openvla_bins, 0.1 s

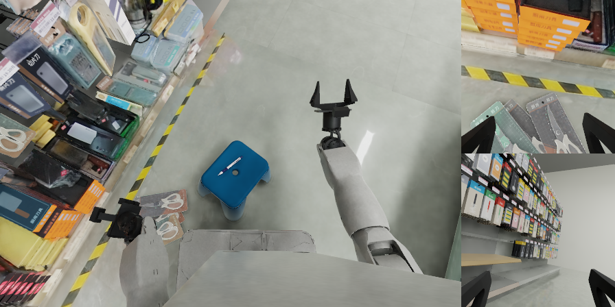R 338 -231 754, -7 -97 -22, 99 -4 -14, 89. L -398 218 806, -67 0 74, 26 -93 25, 78. Base. Camera 1156, 0 -34 -94

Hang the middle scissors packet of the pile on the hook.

128 128 128 128 128 128 252 141 133 140 127 138 123 223 128 128 128
